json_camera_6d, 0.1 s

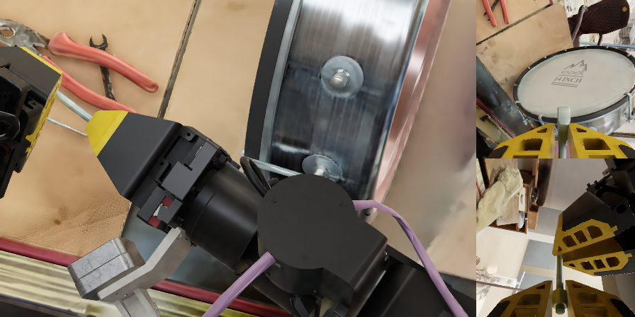R -90 -19 717, -80 -55 25, -18 -18 -97, 9. L -137 -46 723, 42 -32 85, 39 -78 -49, 10. Camera 1035, -2 -36 -93
{"right": {"position": [-0.090, -0.019, 0.717], "rotation": [-0.572, 0.818, -0.050, -0.176, -0.182, -0.968], "gripper": 0.009}, "left": {"position": [-0.137, -0.046, 0.723], "rotation": [-0.818, -0.538, 0.203, 0.392, -0.780, -0.489], "gripper": 0.010}}

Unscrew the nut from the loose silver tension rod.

{"right": {"position": [-0.090, -0.019, 0.718], "rotation": [-0.574, 0.817, -0.051, -0.170, -0.180, -0.969], "gripper": 0.000}, "left": {"position": [-0.137, -0.046, 0.723], "rotation": [-0.818, -0.539, 0.203, 0.393, -0.780, -0.488], "gripper": 0.024}}
